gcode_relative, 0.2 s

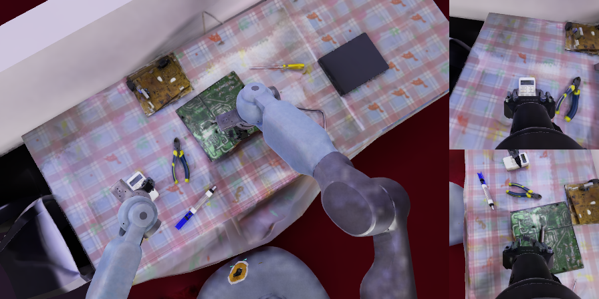R 622 -262 55, 2 17 -99, 99 -14 0, 38. L 633 99 18, 34 6 -94, 18 -98 0, 59. Camera 481 -135 1089, 10 -7 -99, -52 -86 1

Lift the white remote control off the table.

T1 G91 G1 X-4.4 Y1.5 Z38.2 A1.6 B0.6 C-0.9 S42.0
T2 G91 G1 X-3.5 Y-1.6 Z34.2 A-1.6 B-0.6 C-0.4 S17.6
